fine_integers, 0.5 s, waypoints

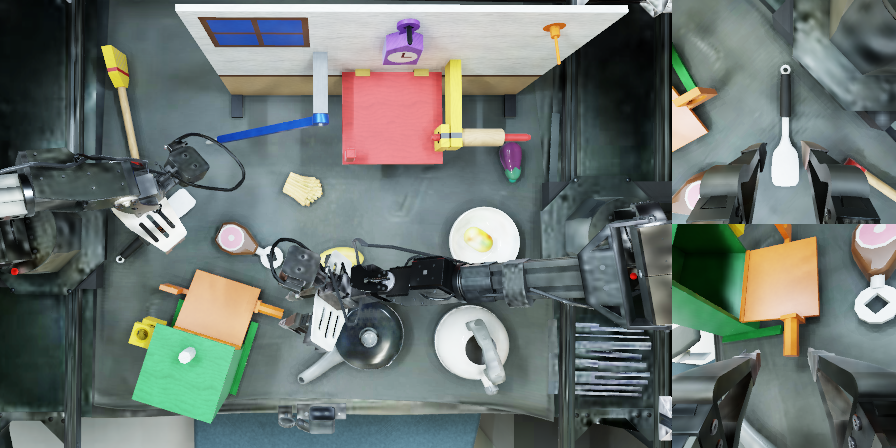R -124 59 68, -23 72 -65, 81 -23 -54, 39. L 17 290 65, -18 18 -97, 72 70 0, 35. Camera 1 2 868, 2 -2 -100, 1 -100 2
-12371,5914,6769,-19651,-11868,-2367,3910,1715,28963,6469,-11290,-26747,-1375,3459

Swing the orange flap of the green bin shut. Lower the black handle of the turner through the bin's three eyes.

-12728,7112,4919,-19615,-11849,-2398,3802,1374,29285,3882,-11245,-26702,-1407,3360
